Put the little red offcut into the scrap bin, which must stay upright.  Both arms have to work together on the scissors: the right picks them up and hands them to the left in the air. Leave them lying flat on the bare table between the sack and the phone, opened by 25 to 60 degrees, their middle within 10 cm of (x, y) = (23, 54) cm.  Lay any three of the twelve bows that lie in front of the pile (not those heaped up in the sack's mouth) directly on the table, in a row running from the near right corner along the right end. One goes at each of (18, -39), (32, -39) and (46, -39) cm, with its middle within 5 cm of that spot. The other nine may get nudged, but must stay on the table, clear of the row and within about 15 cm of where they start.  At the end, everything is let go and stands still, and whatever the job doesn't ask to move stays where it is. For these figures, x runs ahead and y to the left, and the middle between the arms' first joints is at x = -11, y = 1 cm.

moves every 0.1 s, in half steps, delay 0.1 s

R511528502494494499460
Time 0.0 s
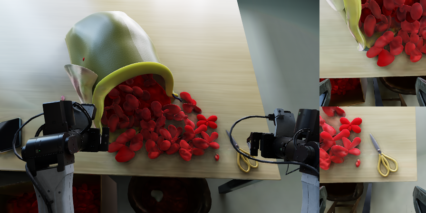C562 R585652301501589545600502494098 L447654306504589545600499495098

R522556504487486499460
R530576508483480500460
R520554508488482501471
R516554509491478501482
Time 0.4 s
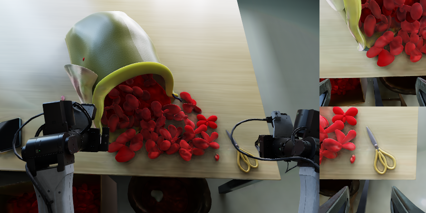C562 R589663301500593536600501499034 L447654306504589545600499495098

R520556508491478501500
R526572509487474502500
R517554507490480502500
R516556509490478500500
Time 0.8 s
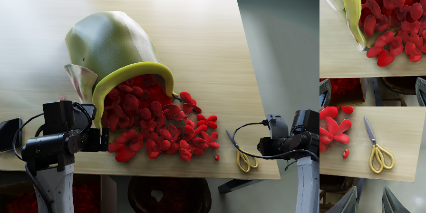C562 R593673302497596529600501508030 L447654306504589545600499495098

R520558511492478498500
R528576509486476500500
R521556505488482501500
R522556504489480498500
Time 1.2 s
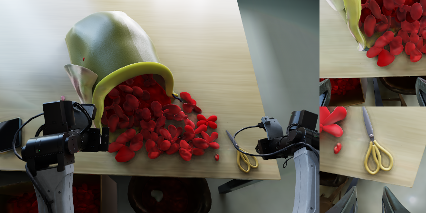C562 R597685304494598521598502519030 L447654306504589545600499495098

R526558506489478495500
R535578505484476494500
R527560501485482496500
R529558500487482495500
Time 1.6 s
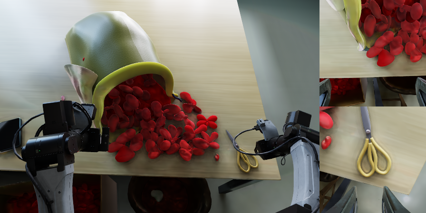C562 R600694305493599514596502528030 L447654306504589545600499495098

R532560504490480492500
R536574502485478493500
R527562496484482494500
R525550497488484494500
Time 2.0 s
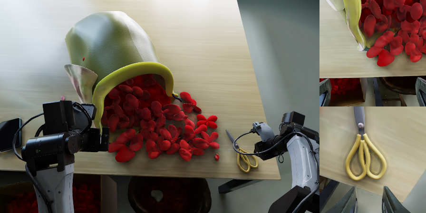C562 R604704306495600507593502536030 L447654306504589545600499495098

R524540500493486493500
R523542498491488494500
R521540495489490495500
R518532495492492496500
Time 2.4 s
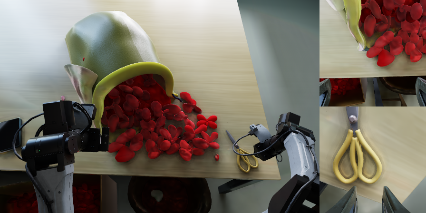C562 R607710307498600503591501542030 L447654306504589545600499495098

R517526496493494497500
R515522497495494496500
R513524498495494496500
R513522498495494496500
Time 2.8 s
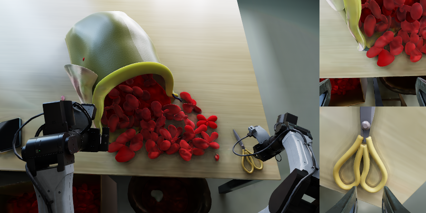C562 R609713307499600501589500545030 L447654306504589545600499495098

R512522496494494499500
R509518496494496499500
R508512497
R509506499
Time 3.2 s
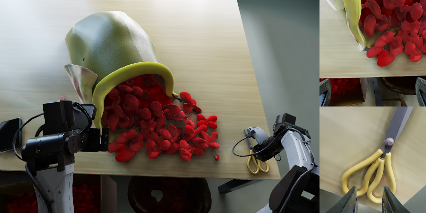C562 R609715306500600499588501547030 L447654306504589545600499495098

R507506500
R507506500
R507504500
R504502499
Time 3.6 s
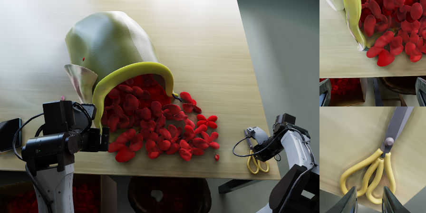C562 R610716306500600498588501547030 L447654306504589545600499495098

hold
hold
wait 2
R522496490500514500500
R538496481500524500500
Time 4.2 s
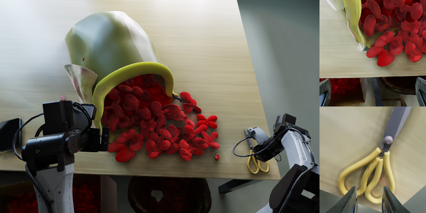C562 R611716306500600498588501547030 L447654306504589545600499495098

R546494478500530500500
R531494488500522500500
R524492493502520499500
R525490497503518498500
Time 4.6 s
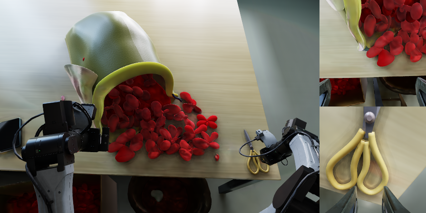C562 R617717302500600497593501536030 L447654306504589545600499495098

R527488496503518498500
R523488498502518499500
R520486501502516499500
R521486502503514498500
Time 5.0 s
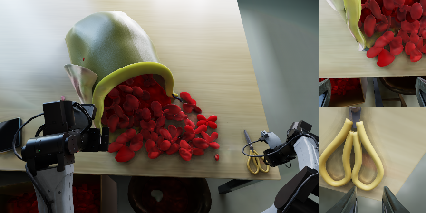C562 R620717300500600498596501529030 L447654306504589545600499495098

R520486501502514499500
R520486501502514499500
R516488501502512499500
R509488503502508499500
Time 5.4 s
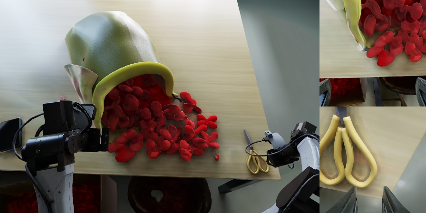C562 R623716299500600498597501523030 L447654306504589545600499495098

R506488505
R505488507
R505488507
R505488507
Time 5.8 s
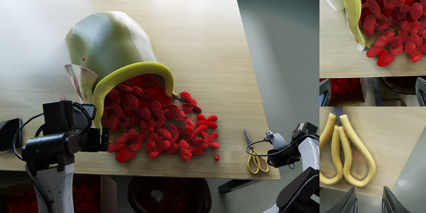C562 R623716299500600498597501523030 L447654306504589545600499495098

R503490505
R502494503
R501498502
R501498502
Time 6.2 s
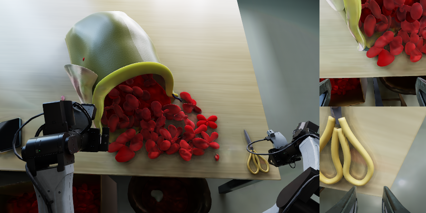C562 R624715300500600499598500521030 L447654306504589545600499495098

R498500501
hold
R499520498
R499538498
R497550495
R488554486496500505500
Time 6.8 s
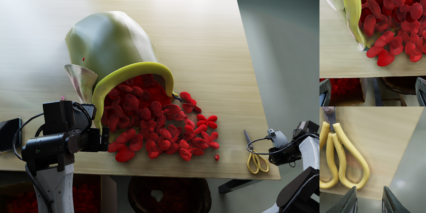C562 R625717302502600501598498521030 L447654306504589545600499495098

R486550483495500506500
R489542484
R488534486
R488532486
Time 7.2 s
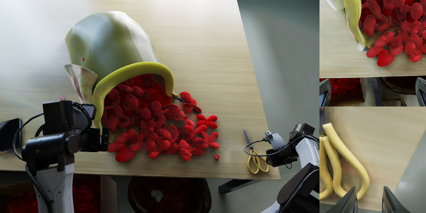C562 R625722301501600500598499521030 L447654306504589545600499495098

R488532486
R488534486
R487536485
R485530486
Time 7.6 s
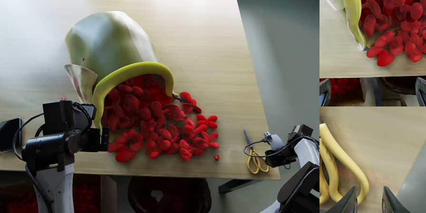C562 R625725301501600500598499521030 L447654306504589545600499495098

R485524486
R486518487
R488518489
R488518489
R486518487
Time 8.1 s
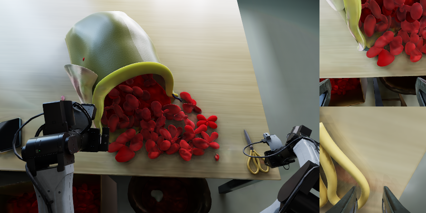C562 R625726301501600499598499521030 L447654306504589545600499495098

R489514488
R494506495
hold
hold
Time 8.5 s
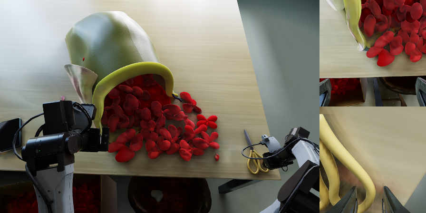C562 R623728299500600498598501521030 L447654306504589545600499495098

hold
R498500501500500500470 L500500500500500500460
R498500501500500500470 L500500500500500500460
R498500501500500500490 L500500500500500500460
R498500501500500500489 L500500500500500500471
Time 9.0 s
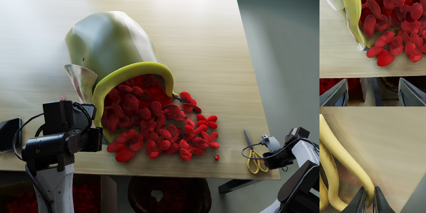C562 R624728299500600498598500521012 L447654306504589545600499495047

R498500501500500500489 L500500500500500500483
hold
hold
hold
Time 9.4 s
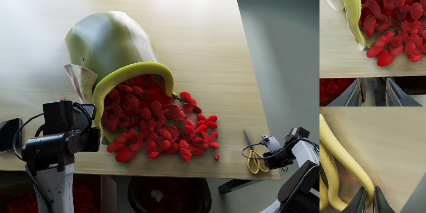C562 R624728299500600498598500521012 L447654306504589545600499495031

hold
R494470499 L514506493497496499500
R493440497 L530512484495492496500
R496430501 L532514483494490495500
R500406517512498492490 L528510478495484496500
R497386527518498490490 L527508476495482496500
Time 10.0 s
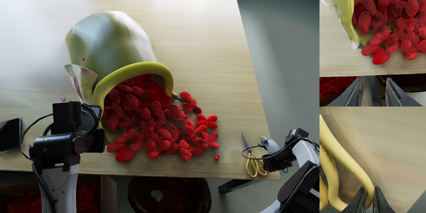C562 R620725295495600492598507520012 L452656304505591542600497495031

R484374526518496490490 L531510474495482496500
R487398531518496490490 L520508479497484495500
R470414530517496493490 L520508479497484495500
R449424525515494497490 L523510477495484496500
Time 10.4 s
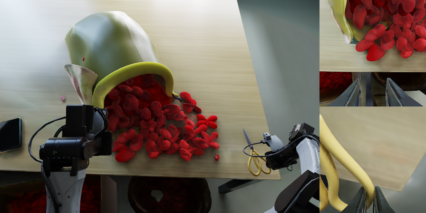C562 R617713296496600494597505522012 L457658302505592540600495501031

R430422522516492499490 L529512475495484496500
R447430522518494497490 L520508479497484495500
R440446515514496500490 L518508480497482495500
R428462508509496503490 L522508480497482495500
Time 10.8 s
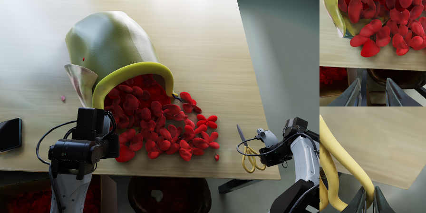C562 R608706299496600498596504526012 L462659299505593538600493505031

R409466505509492506490 L527512476495482496500
R429466503511494505490 L518508480496484498500
R429466503511496505490 L518508480498482497500
R423468502509496506490 L520510479497482495500
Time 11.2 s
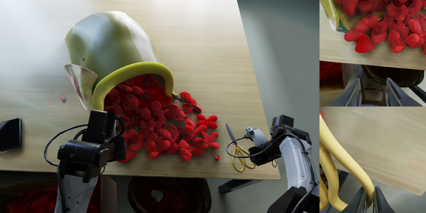C562 R596704299494600499595506531012 L466661297505594535599491510031

R406468502510492508490 L526512477497482495500
R428470501509496506490 L518508480497484495500
R428470501509496506490 L518508480497484495500
R422470500509496506490 L520510479497482495500
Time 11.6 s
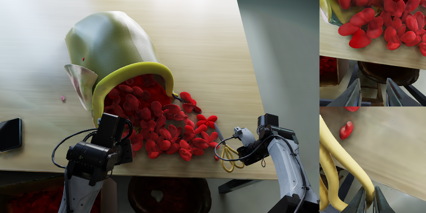C562 R584703300491600500593508536012 L471663295505594533598489515031

R408470500508494509490 L526512477497482495500
R428470501508496509490 L516510481498484497500
R430470500508498509490 L516508481498482497500
R422470500508496509490 L519508482498482497500
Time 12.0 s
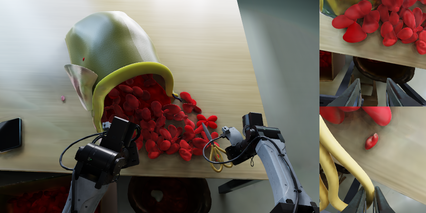C562 R572702300488599500591511540012 L476665292506595531597487520031

R408468500510494510490 L524510479497482495500
R427470500508496509490 L516510481498484497500
R428470498508496509490 L517510483498482497500
R422468503510496508490 L519510482497482495500
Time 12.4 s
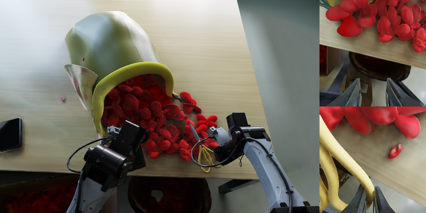C562 R560701300485599499589514544012 L480666289507595529596486524031

R409464505512494511490 L524512481498480494500
R429464510512496511490 L517510486499484496500
R429462513512498511490 L518512487499484496500
R419458517514496513490 L520514491501484494500
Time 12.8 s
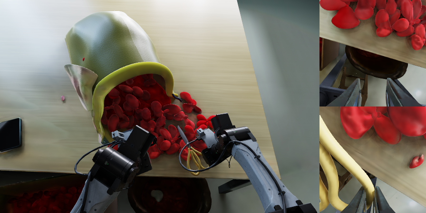C562 R548701298483599498586516548012 L484668286507596526594485530031

R403456521515492514490 L525518490501482494500
R423460522512496514490 L517514493501484494500
R422466520509496513490 L515516497502484496500
R416466519508494512490 L514522500502486496500
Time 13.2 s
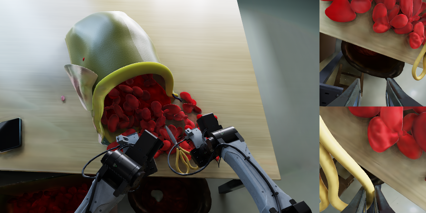C562 R537699298479598499583518553012 L488671285508596526592483534031

R403464521511492512490 L516528499501488497500
R419464520511494512490 L510522498501488497500
R430464519509496513490 L506520501502490499500
R439464518509498513490 L503518505502492499500
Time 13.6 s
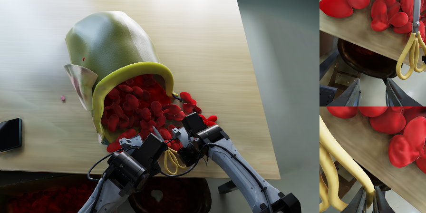C562 R525698299477597499580520557012 L491675285509596525591482538031

R439464518509496513490 L503518505502494499500
R444466514508496512490 L502516503
R450466515510496510490 L502514503
R456468514510498510490 L501512502
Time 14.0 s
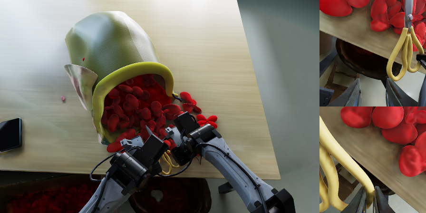C562 R518697300475597499578521558012 L491678285509596525590482539031

R459466514510498510490 L502510503
R461466515508498509490 L501510502
R463466516508496509490 L501508502
R461468515507496510490 L501510502
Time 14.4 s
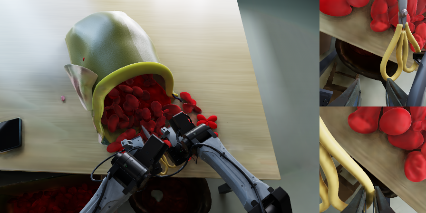C562 R515697300474597499578521559012 L491679286509596525590482539031

R467468513507496510490 L502506503
R474468511507498510490 L501504502
R478468510508498509490
R480468509508498509490
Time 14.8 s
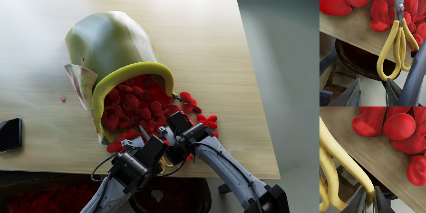C562 R514697300474596499577522559012 L492680286509596525590482539031

R480468509508498509490
R480468509508498509490
R482472510507498507490
R489480505506500505490
R495488503
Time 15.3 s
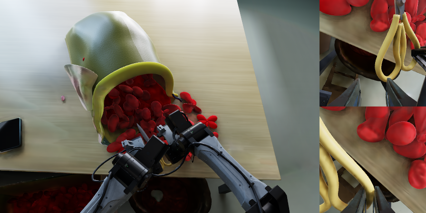C562 R511694302471596501576523561012 L492680286509596525590481540031

R498492501
R500492500
R500492500
R500492500
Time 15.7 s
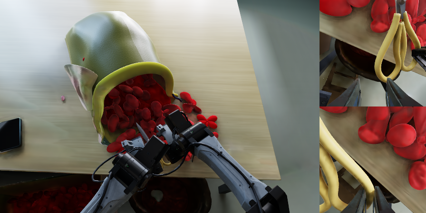C562 R511694302471596501576523560012 L492680286508596526590481540031

R500492500
R500494500
hold
hold
hold
